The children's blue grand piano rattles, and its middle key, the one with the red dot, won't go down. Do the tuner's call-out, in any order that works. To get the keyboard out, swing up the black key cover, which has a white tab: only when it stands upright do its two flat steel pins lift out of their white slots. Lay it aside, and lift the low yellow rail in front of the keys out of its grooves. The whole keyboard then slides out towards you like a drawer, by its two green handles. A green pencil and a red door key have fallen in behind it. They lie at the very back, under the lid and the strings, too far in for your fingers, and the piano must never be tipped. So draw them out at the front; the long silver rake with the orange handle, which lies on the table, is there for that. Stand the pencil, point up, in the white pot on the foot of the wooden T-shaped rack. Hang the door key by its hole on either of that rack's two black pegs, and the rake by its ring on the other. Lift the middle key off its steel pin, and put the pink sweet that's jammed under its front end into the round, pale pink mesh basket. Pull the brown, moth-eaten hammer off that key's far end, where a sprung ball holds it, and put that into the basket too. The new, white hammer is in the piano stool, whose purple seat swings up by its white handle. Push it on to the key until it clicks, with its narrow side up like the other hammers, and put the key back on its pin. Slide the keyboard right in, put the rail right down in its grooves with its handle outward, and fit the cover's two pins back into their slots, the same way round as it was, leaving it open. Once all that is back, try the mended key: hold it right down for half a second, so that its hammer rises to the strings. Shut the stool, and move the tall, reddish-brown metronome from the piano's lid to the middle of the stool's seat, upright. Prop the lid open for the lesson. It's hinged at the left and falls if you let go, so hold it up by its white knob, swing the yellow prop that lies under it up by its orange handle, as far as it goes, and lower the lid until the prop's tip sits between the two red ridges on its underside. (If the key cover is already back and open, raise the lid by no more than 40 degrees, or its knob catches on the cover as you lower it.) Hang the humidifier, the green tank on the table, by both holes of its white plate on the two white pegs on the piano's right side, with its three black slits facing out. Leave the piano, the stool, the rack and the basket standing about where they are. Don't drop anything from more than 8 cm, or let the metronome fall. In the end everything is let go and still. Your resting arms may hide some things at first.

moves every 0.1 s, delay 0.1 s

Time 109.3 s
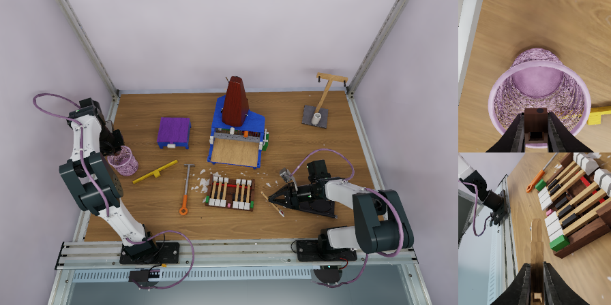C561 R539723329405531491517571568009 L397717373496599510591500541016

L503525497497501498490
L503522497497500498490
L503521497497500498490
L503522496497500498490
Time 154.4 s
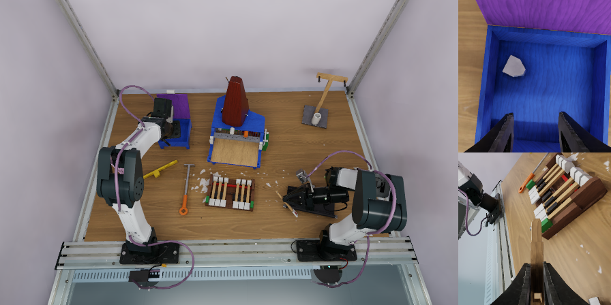C561 R551723330405531499522571567009 L443726406495585552599499511034

L485510519514483503500
L487510512510487502500
L490510508506491502500
L491510506504494502500
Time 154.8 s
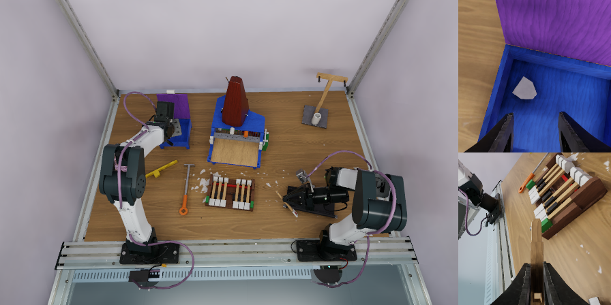C561 R551723330405531499522571567009 L441728411487579560597498523034

L492512505503495502500
L492513504502496503500
L491513505502496503500
L491510504502496503500
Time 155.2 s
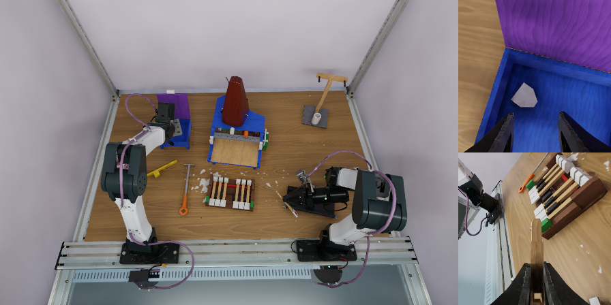C561 R551723330405531499522571567009 L440731413486578561597498525034

L492507503502497502500
L492503502503497502500
L492501502503497502500
L492501501503497502500
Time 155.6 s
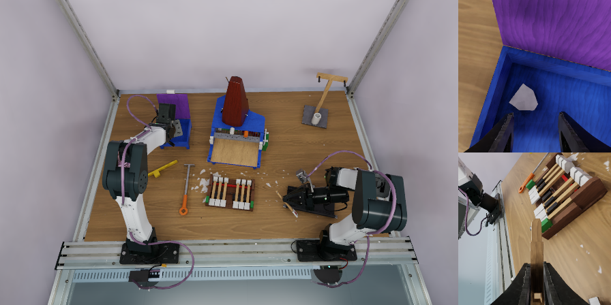C561 R551723330405531499522571567009 L440732413486578560597498525034

L492502500502497502500
L492503499501497502500
L494504498500498502500
L496503497
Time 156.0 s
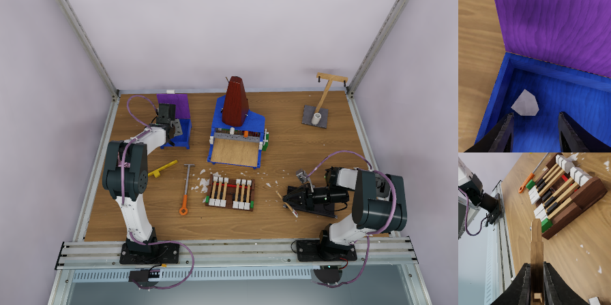C561 R551723330405531499522571567009 L440732414485577562597498526034

L497502498
L499502499
hold
hold
